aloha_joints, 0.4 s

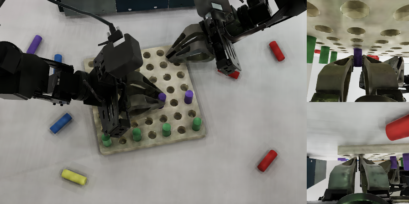R joints 9 49 4 68 64 -139, 401 -31 28, -17 82 -55, -98 -18 3, 2. L joints -22 35 38 -108 49 155, 311 1 36, 11 -81 -57, 98 19 -8, 12. Camera -1 5 702, 42 0 -91, 0 -100 0
[-0.378, 0.619, 0.661, -1.879, 0.854, 2.702, 0.18, 0.158, 0.854, 0.063, 1.188, 1.124, -2.418, 0.02]

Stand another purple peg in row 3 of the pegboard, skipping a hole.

[-0.384, 0.627, 0.667, -1.902, 0.844, 2.717, 0.45, 0.170, 0.869, 0.067, 1.170, 1.091, -2.417, 0.01]
